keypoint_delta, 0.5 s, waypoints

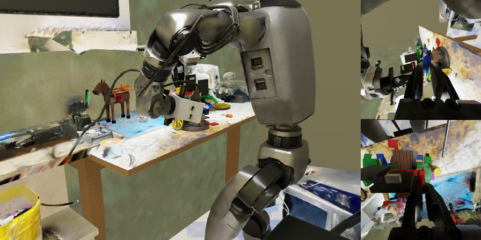R -5 162 902, 8 99 -8, -82 2 -57, 5. L 26 197 779, 56 24 79, -22 97 -13, 11. Camera 302, 0 29 96, 100 0 0

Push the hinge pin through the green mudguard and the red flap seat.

R502506500496500497504500502 L500500500502489502498511498
